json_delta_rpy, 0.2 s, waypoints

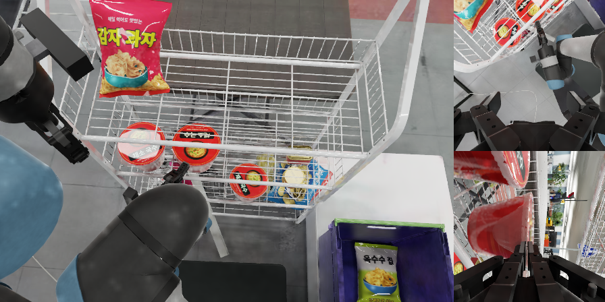R 425 148 -122, 89 -40 -21, 19 -9 98, 3. L 328 259 312, -2 3 -100, -66 -75 -1, 85. Camera 149 7 756, 36 3 -93, 7 -100 0

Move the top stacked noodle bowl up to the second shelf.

{"right": {"position": {"x": -14.5, "y": 7.0, "z": 2.0}, "rotation": {"roll": -0.1, "pitch": 0.2, "yaw": 0.1}, "grip": 0.25}, "left": {"position": {"x": 0.0, "y": 0.0, "z": -0.1}}}
